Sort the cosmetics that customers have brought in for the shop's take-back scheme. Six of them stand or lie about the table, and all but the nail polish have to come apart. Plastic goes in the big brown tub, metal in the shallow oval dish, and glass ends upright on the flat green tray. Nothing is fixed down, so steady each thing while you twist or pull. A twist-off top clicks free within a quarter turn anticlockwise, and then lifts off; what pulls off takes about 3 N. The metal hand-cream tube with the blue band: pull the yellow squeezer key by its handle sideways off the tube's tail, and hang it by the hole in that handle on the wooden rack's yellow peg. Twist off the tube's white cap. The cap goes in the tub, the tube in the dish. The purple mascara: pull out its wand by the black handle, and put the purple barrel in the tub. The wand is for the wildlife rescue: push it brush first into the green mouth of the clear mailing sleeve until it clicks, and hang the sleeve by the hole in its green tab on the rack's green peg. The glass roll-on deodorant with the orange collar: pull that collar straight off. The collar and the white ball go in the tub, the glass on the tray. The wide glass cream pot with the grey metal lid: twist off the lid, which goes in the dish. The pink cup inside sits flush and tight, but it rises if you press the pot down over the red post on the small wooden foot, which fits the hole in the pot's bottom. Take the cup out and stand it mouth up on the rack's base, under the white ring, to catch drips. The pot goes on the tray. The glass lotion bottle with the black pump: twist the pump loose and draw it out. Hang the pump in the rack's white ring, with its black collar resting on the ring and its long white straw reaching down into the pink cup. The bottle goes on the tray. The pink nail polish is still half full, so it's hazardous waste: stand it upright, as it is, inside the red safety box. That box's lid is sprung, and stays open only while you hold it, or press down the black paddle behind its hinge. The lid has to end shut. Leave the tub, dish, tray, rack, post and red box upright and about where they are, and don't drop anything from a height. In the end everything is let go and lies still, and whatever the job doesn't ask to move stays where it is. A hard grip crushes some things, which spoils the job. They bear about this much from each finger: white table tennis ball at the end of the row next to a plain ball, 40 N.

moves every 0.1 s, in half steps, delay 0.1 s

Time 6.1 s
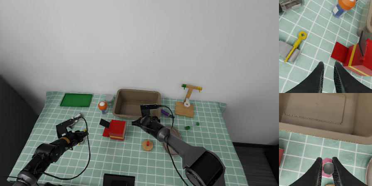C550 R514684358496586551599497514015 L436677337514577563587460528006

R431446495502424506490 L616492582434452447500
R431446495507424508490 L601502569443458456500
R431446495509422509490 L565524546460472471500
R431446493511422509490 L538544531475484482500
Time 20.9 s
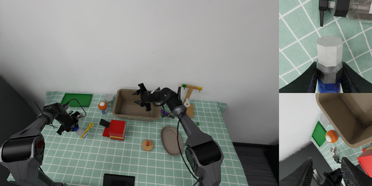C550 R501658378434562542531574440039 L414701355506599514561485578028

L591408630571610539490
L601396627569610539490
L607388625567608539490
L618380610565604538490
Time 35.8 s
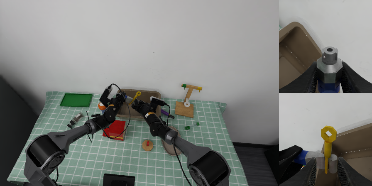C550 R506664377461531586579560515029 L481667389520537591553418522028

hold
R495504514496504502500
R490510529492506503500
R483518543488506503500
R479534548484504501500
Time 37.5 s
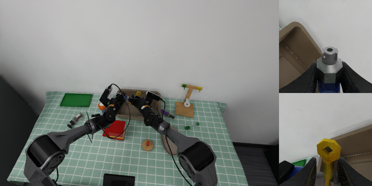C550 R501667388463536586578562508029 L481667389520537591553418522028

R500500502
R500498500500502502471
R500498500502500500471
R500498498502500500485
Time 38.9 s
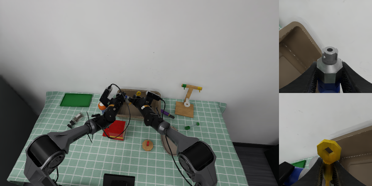C550 R501667388463535586578562509013 L481667389520537591553418522028

R527442520517512507490 L490542495493500511490
R531440518519512509490 L487540493491500511490
R535440514523514510490 L485540491489502513490
R537442511523514510490 L485536489489502513490
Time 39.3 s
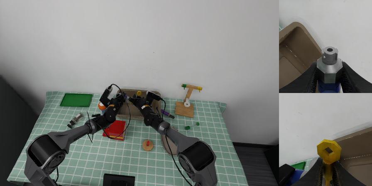C550 R502666389464533587578562508013 L480668389519537591554419522028

R534452506521512509490 L485532489489502511490
R534448506523512506490 L483528489489502511490
R536444505525512506490 L479522491491500511490
R535440510524512504490 L477518494495498508490
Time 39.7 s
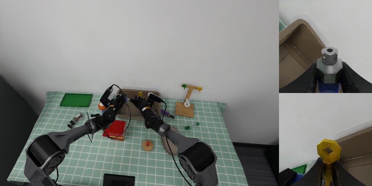C550 R504667387466531589576564507013 L480669388520541589556421524028

R535440514522510504490 L478518498497498508490
R533440516522510502490 L476518500497496508490
R533442516520510503490 L476520500497496508490
R533442516520510503490 L476520500497498508490
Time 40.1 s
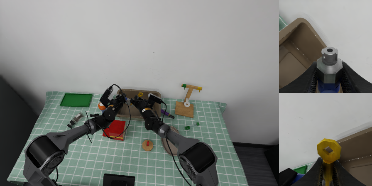C550 R504667387466529589576565508013 L481669387520542588556421525028

R533442516520510503490 L476520500497498508490
R531446516518510503490 L476520500497496508490
R531448518518510503490 L476524500497496508490
R529452516516510503490 L476524500497496508490
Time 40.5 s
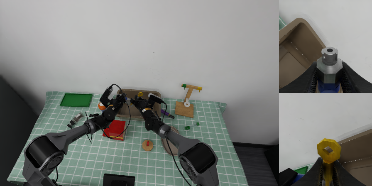C550 R504666387466528590576564509013 L481668387521542588556421524028

R529456516514510503490 L476526500497496510490
R529456516514508503490 L476526500497496508490
R523462512512508503490 L480524499497498508490
R517466511508506505490 L484524499497498508490
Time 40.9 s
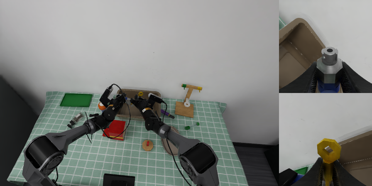C550 R504665387466527590576564510013 L481668387521542589556421524028

R508474505506504506490 L486524499497500508490
R504480504504502506490 L490522499497502508490
R504480504504502506490 L490522499497500508490
R504480504504502506490 L490524499497500508490
R504480504 L490524499497500508490
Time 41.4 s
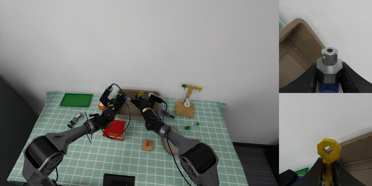C550 R505664387466526590576564510013 L481668387521541589556420524028

R502482502 L490524499497500508490
R500486502 L490524497497500508490
R498488502 L490524497495500508490
R490500497 L496518498496502504490
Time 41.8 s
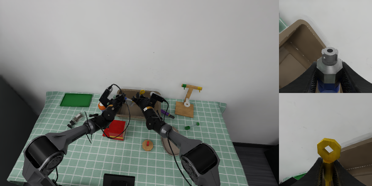C550 R507660388469522592575565510013 L479670387519543588558422525028

R477522490492494499490 L504500500
R475534486488492497490 L508490499
R479532487488492497490 L508488499
R481530491490494497490 L508490499
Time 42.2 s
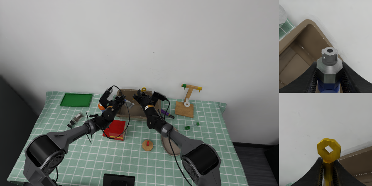C550 R508658389469520593574566511013 L478672387519545588560424526028

R490522495494496496490 L506490500
R494516498 L504490500
R500510500 L502490502
R500506500 L502490502
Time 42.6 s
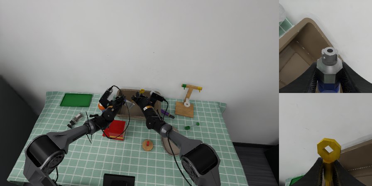C550 R506660388467523592574566510013 L479672387519545587559424526028

R500504500 L502492500
L500494500
L498496500
hold
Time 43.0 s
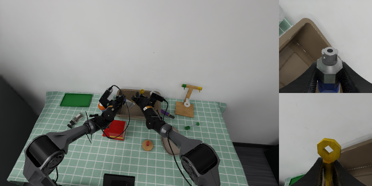C550 R506661388467523592575566510013 L479671387520544588559423525028

hold
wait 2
R520498505500502498490 L517508491498506498490
R539494511 L535516482494514496490
R579490516497506492490 L567532459485528493490
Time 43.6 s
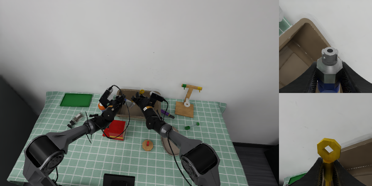C550 R506662388467524591576565511013 L480671387521544587559423525028

R616482524495510490490 L598550439479542491490
R650482520497512482490 L628564417469550490490
R667488512500512474490 L642572406462554495490
R674504500502510466490 L649578399458552501490
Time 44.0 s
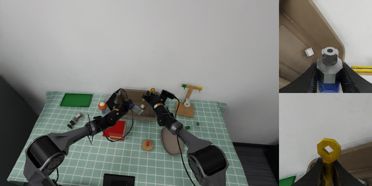C550 R525662391473529592582558505013 L495676378542550576559421520028

R676514492503508460490 L642570406460546501490
R616508490504506472490 L601552431468530506490
R615508488506504472490 L601550427469522514490
R627506487508502469490 L613554418469518520490
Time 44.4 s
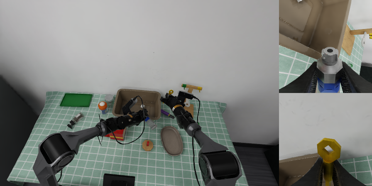C550 R550666390484535592592539501013 L516684364558563552563425520028

R659510485507500461490 L633562400470514526490
R669512482505498460490 L639570390470510530490
R657512485503496462490 L620574405478504528490
R645514488501492464490 L601578423484500525490
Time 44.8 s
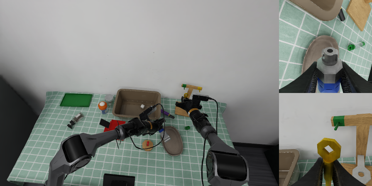C550 R575670388492537593598518502013 L538692349553576537574437524028

R609516510500494476490 L567582459491498517490
R578510531501494486490 L541582485495498510490
R543500547504496496490 L522570500496498506490
R524496552 L515554507
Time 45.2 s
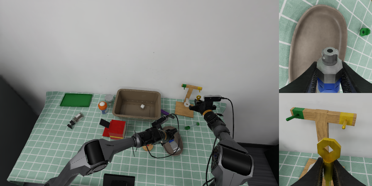C550 R593675389495540591600502505013 L549703342546582533579445527028

R515494547506500504490 L508532505
R513492539506502504490 L504518504
R508490526504502504490 L502512502
R505486516504502504490 L504510502
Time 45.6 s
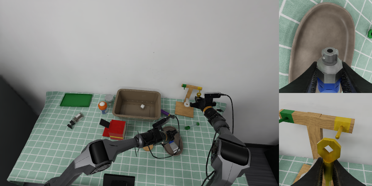C550 R595676395494540591600501506013 L550707343545583533580446528028

R505484510504502504490 L504510500
R504486506504502504490 L502510500
R504488506 L502510500
R504488506 L502508500
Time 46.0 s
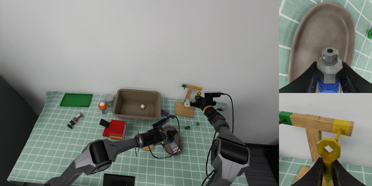C550 R596676396494539592600501506013 L550708343545583533580446528028

R502488506 L500506500
R500492504 L500504500
R500494502 L498504500
L498506498
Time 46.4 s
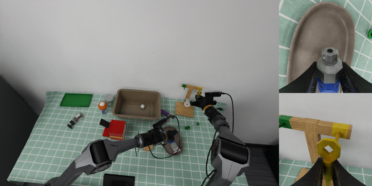C550 R596675397494539592600502506013 L551708343545583533579446528028

L498504500
L498504498
L498504500
L498504498
L498504498
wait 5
R504502500
R508502499
R506502500
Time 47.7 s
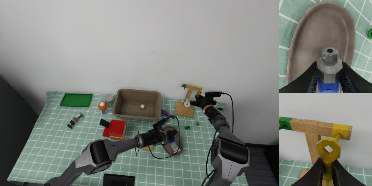C550 R596675397494538592600503506013 L551708343545583533579445528028

R506504500
R508504499
R508506503
R508504505
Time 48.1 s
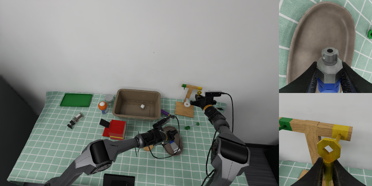C550 R596675398493538592600503506013 L551708343545583533579445528028

R506504506
R506506506
R504506506
R504506506
